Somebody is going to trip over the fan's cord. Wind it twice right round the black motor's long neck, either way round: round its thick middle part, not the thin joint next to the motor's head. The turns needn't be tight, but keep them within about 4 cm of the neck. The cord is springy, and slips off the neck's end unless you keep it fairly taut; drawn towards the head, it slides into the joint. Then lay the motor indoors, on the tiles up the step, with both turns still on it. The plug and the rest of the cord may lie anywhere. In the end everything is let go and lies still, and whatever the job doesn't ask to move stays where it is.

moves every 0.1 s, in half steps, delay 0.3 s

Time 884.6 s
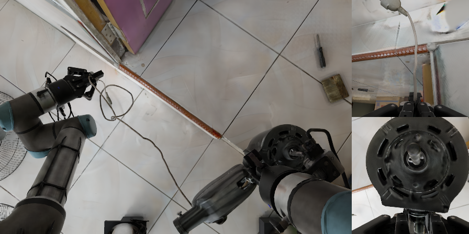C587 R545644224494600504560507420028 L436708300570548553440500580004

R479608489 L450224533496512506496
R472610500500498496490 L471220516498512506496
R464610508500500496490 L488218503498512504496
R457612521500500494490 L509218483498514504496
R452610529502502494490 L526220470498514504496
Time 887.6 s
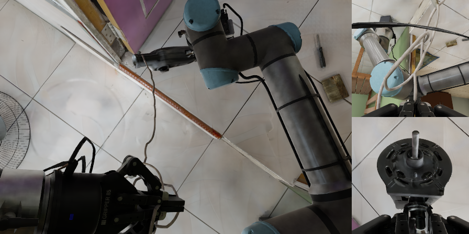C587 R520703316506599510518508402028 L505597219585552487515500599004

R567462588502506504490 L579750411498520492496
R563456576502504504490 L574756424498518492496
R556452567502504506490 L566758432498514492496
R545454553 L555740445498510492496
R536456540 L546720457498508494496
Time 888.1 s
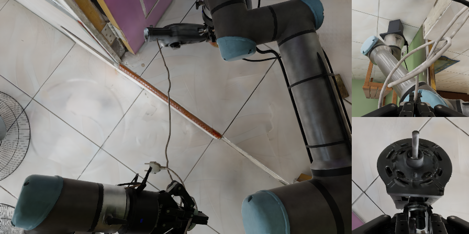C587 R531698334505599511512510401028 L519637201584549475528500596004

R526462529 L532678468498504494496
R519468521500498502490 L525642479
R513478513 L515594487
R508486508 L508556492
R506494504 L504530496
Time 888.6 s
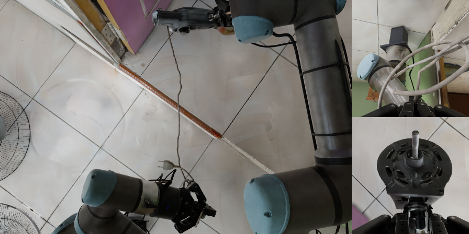C587 R537692341503599512511511401028 L528672194584545470533500594004

R504498502 L502514496
L500506498
hold
hold
hold
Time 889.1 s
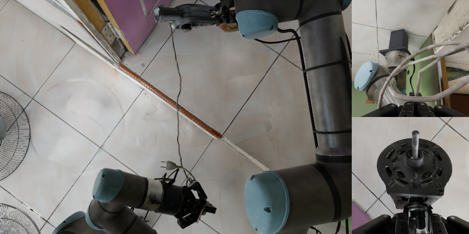C587 R538690343502599512512511401028 L530681193584544470533500594004

hold
hold
hold
hold
hold
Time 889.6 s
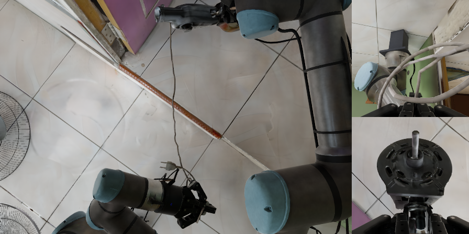C587 R539690343502599512512511401028 L530681193584544470533500594004

hold
hold
hold
hold
hold
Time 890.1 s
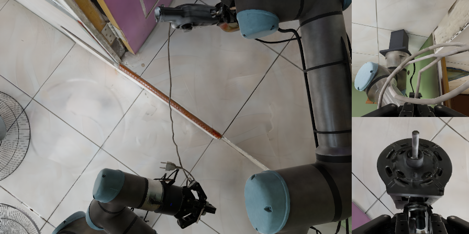C587 R539690343502599512512511401028 L529681192584544470534500594004

hold
hold
hold
hold
hold
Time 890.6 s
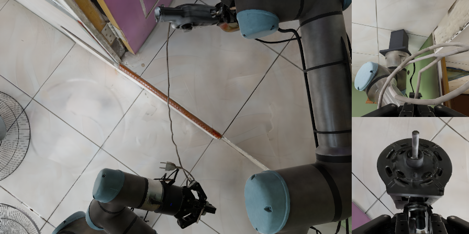C587 R539690343502599512512511401028 L529681192584544470533500594004

hold
hold
hold
hold
hold
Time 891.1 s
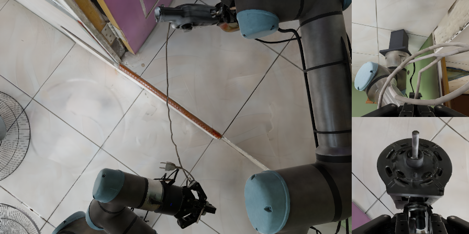C587 R539690343502599512512511401028 L529681193584544470533500594004

hold
hold
hold
hold
hold
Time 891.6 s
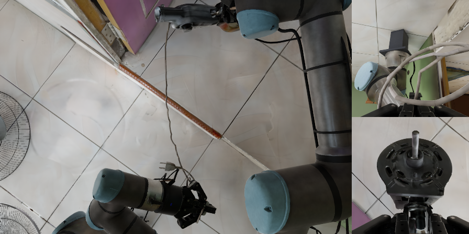C587 R539690343502599512512511401028 L530681193584544470533500594004

hold
hold
hold
hold
hold
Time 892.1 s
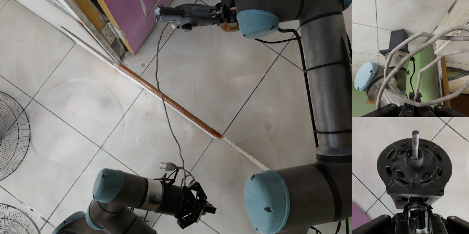C587 R539690343502599512512511401028 L530681193584544470533500594004

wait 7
R498504498 L496480500
R496508496 L490462501
R492516492500502500490 L478424505502500502496
R489522491 L467392510
R483528485500502498490 L445354525502498504496
R477532481 L426324536502498504496
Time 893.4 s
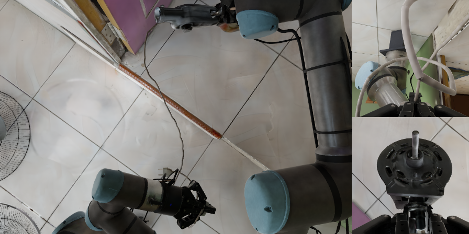C587 R538691343502599511512511401028 L529680193584544470533501594004

R468536472498502496490 L407306552502494506496
R462538464 L393296560502490506496
R455536457 L388294573502488506496
R449536451496502498490 L387296583502486504496
R445534443496500498490 L400296600502484504496
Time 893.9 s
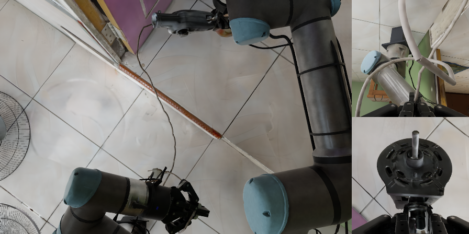C587 R536696340503599511511510401028 L521659198584547471532500595004

R440532437494498498490 L413300613502482504496
R438530430494496498490 L427302628502478506496
R435530424494496498490 L438306640502476506496
R435526414494494498490 L445310650502474506496
R436524406494492498490 L449312655502472506496
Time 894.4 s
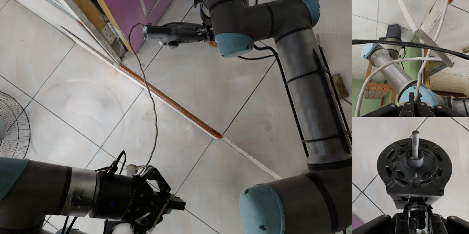C587 R528702333504600508511508401028 L506628212584549478525500597004

R448520395494490498490 L450320665500470504496
R457518384494488500490 L450326671500466504496
R494516370494484502490 L449342683500462504496
R526514358494480502490 L447356693500460504496
R565512348494476504490 L442388708500456502496
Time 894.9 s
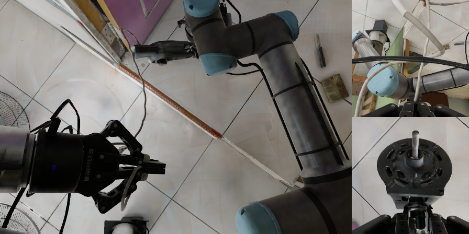C587 R518707320505600505514504401028 L497599235585552490511500599004

R595510340494472504490 L435414718500454502496
R609504349494472506490 L430452704500456502496
R612500361494474506490 L427480689500460500496
R590496391496478506490 L433502648500468500496
R569494414498482504490 L438514612500476500496
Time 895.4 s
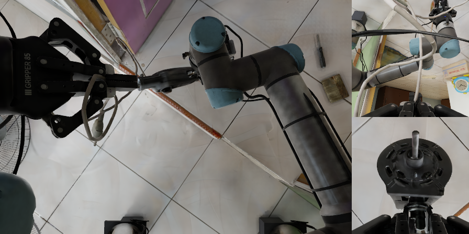C587 R523709298503600502525501403028 L489579264584554508490500599004

R545494445498488504490 L454514573500484500496
R526496466500492502490 L471512544500490500496
R515496483 L483506523
R508496492 L491502511
R504496496 L494500506
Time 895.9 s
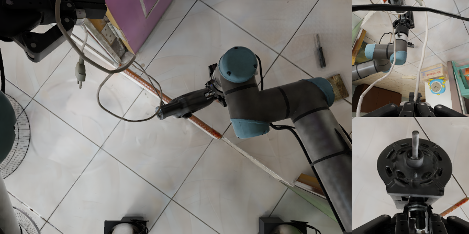C587 R535709283500600500535500406028 L480579285581554521474500597004

R502496498 L498500502
hold
hold
hold
hold
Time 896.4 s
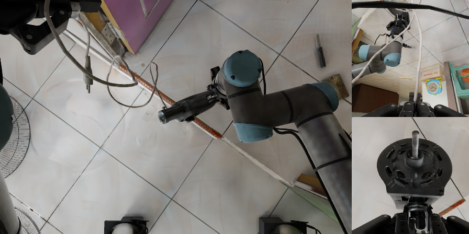C587 R537709281500600500537500407028 L478580287581554523473500596004

hold
hold
hold
hold
hold
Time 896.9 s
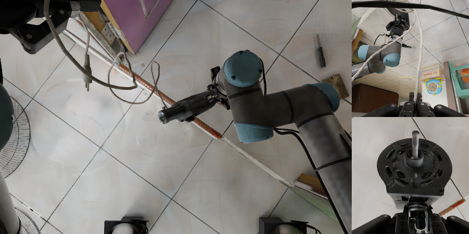C587 R537709281500600500537500407028 L478580288581554523472500596004

R500520500 L500516500
R500538500 L500534500
R490546497 L498550500
R481550491 L496560498
R467544486 L496568496
R457536481 L494572494
R451532479 L494574494
R449530479 L494574492
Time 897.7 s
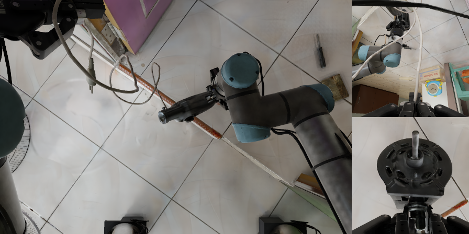C587 R536713281500600501536501407028 L478585287581554523473500596004

R449528479 L494574494
R449530479 L496574494
R451532479 L496574494
R453532479 L496576494
R455534481 L496576496
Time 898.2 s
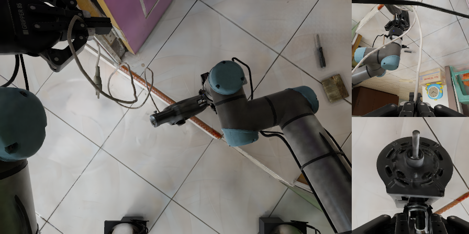C587 R529717278500600501536501407028 L478596286581554523473500596004

R457534481 L496576496
R463534482 L496570498
R467532484 L496562498
R473526488 L498550498
R479522489 L498540498
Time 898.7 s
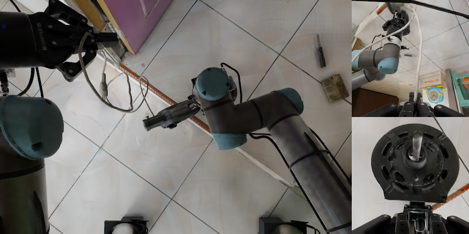C587 R522721276500600501536501407028 L477607286581554523473500596004

R486516493 L498526500
R492512494 L498516500
R496510494 L498508500
R498508496
R498506496
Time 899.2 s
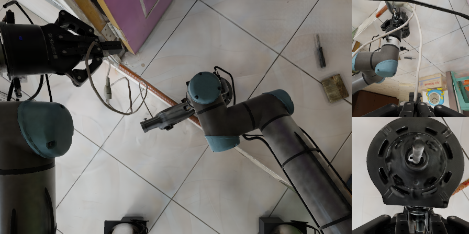C587 R518724274500600501536501407028 L477614285581554523473500596004

R500506496
R500504498
hold
hold
hold
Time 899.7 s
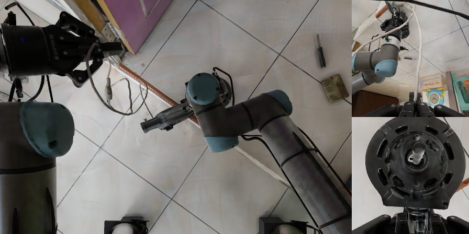C587 R518725274500600501537501407028 L477616285581554523473500596004

hold
hold
hold
R500498500500500500514
R500498500500500500512
R500498500500500500512
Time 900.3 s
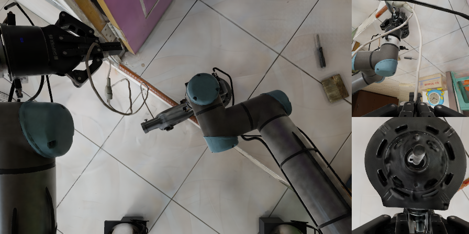C587 R518726273500600500537500407028 L477615285581554523472500596004

R500498500500500500512
R500498500500500500507
hold
hold
hold
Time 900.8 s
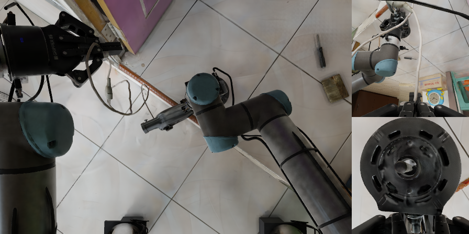C587 R518725273500600500537500407040 L477615285581554523472500596004

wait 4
R500504500
R498506500
R498506500
R498508500
R498508498
R498510498
R498512498
R496512498
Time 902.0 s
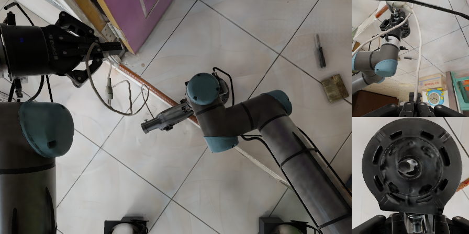C587 R518725274500600501537501407040 L477615285581554523472500596004

R496514496
R496512496
R498510496
R498508498
R500508498
R500506498
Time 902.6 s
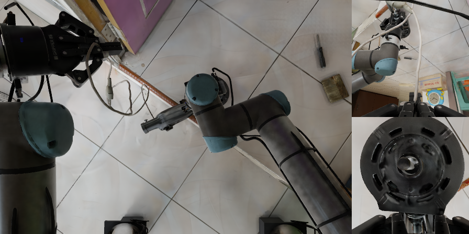C587 R517726273500600501537501407040 L477615285581554523472500596004

R500504500
hold
hold
hold
hold
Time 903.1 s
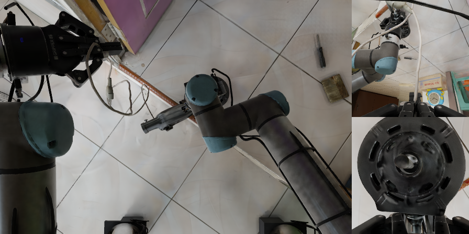C587 R517727273500600500537500407040 L477615285581554523472500596004

hold
R498498500500500500461
R496500500500500500461
R494502498500500500461
R494502498
R492504498498500500473
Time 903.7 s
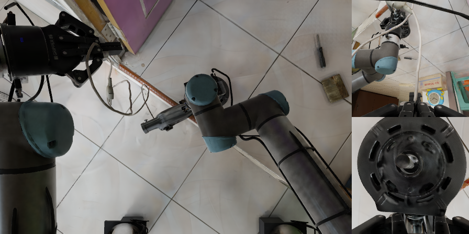C587 R517727273500600500537500407040 L477615285581554523472500596004

R492504498498500500473
R494504498498500500472
R496504498
R496504498
R498504498
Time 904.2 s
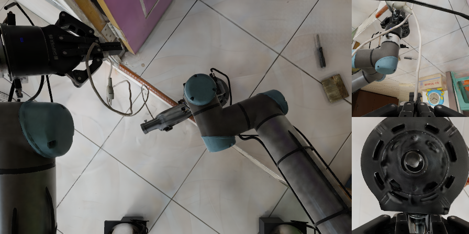C587 R516727273500600500537500407028 L477615285581554523472500596004

R498504498
R498504498
R498504498
R498504498
R500504498
R500504498
R500504498
R500504498
R500504498
R500504498
R500504498
R500504498
R500504498
R500504498
R500504498
R500504498
R500504498
R500494498 L502480498
R500484498 L502460494
R498466498502502498490 L505422486502504500496
R498448500 L507390476
R494422502506504496490 L513350453502510500496
R492406504508506496490 L520320433500512500496
R490400509510508493490 L528304404500518500496
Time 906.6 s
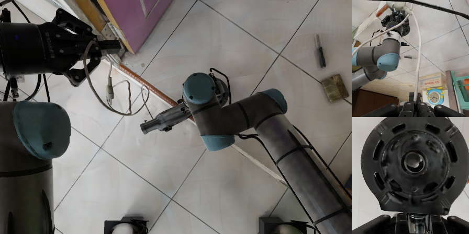C587 R516727273500600499537499407028 L477613285581554523473500596004

R489398511512510491490 L535300382500522500496
R488406533514516491490 L553324353500528500496
R489416553513520489490 L566350330500534498496
R494438595512526491490 L583420313500536498496
R498460630510530493490 L594480298500540498496
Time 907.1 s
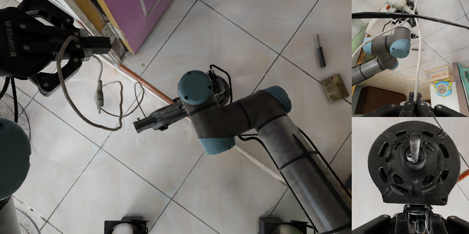C587 R515714274504600502533501406028 L480585274583554517480500598004

R509478654506530498490 L594544298500540498496
R522488667506530500490 L593592302500538498496
R531492654504526500490 L582612327500534498496
R536494638504522502490 L571620350500530498496
R532496608502518502490 L555606383500522498496
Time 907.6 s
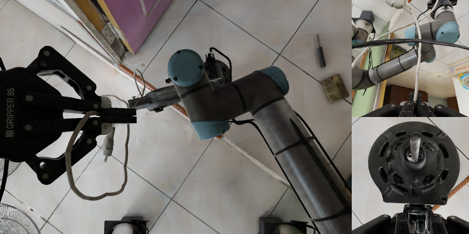C587 R514706288508599507521505402028 L493575247585553501499500600004

R529496582502514502490 L541590409500518498496
R521496555502508500490 L527562440500512500496
R514496533 L516538463500506500496
R509496519 L509522479
R507496510 L503510490
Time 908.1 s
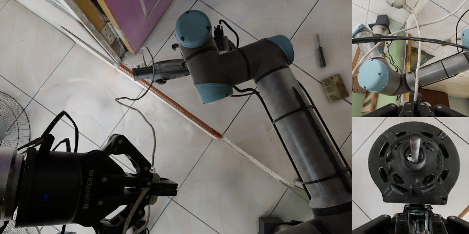C587 R518705307509599507510506401028 L503590226585552489513500599004

R504496506 L502506496
R502496504 L500502498
hold
hold
hold
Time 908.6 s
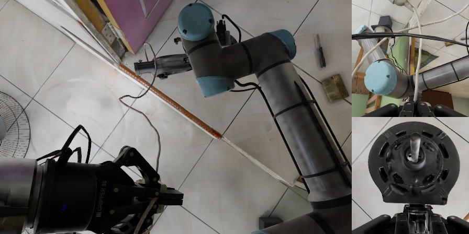C587 R519705310509599508509507401028 L505594222584552487515500599004

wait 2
R505500510500502502490 L505516488500502500496
R509500519500504502490 L511532475500506498496
R522498539500508502490 L523564455500510498496
R533498556500512502490 L532590436500514498496
R549492575500518502490 L547628417500518496496
R561488591500520502490 L558658400500522496496
R570484594502522502490 L566686396500522496496
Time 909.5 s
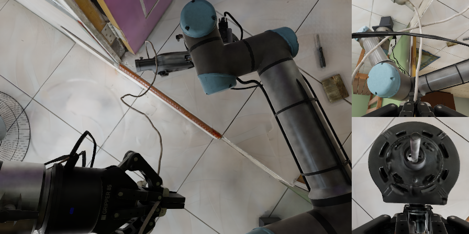C587 R520705312509599508508507401028 L505597221584552486517500599004

R574480596502520504490 L570704394500522496496
R576476592502518504490 L570718402498522494496
R575470588500516504490 L569726410498520494496
R571466580500512504490 L569732420498518494496
R564462570500510504490 L568734426498514494496
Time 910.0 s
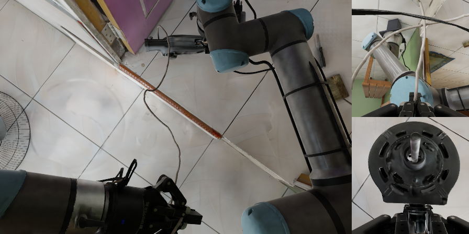C587 R530703326508599508497508400028 L515622206583550476528500596004

R556458559500506506490 L563738440498512492496
R547454549500504506490 L557742451498508492496
R541448542 L550744467498506492496
R534444536500500506490 L545746477496504492496
R523442525 L536748492496502494496
